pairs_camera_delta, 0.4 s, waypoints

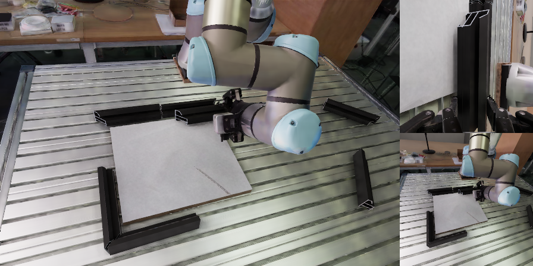R 66 -58 694, -33 -18 93, -9 -97 -22, 42. Camera 494, 13 -68 -72

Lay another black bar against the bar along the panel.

position x=+1 y=+1 z=-4 rotation rx=-0.1 ry=-0.3 rz=+0.2 grip=+15
